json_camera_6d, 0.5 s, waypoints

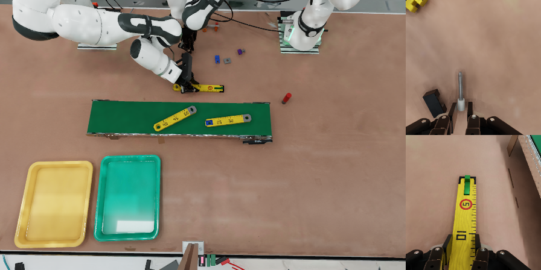R -32 -229 1151, 63 26 73, -2 95 -32, 34. L -61 -428 1215, 12 39 91, 53 -80 27, 19. Camera 1036, 1 -32 -95
{"right": {"position": [-0.032, -0.229, 1.151], "rotation": [0.774, -0.185, -0.606, -0.024, 0.947, -0.320], "gripper": 0.034}, "left": {"position": [-0.061, -0.428, 1.215], "rotation": [-0.836, -0.455, 0.307, 0.535, -0.802, 0.266], "gripper": 0.019}}

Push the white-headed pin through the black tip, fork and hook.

{"right": {"position": [-0.032, -0.224, 1.158], "rotation": [0.774, -0.181, -0.606, -0.026, 0.948, -0.317], "gripper": 0.000}, "left": {"position": [-0.063, -0.426, 1.217], "rotation": [-0.837, -0.456, 0.302, 0.534, -0.801, 0.271], "gripper": 0.019}}
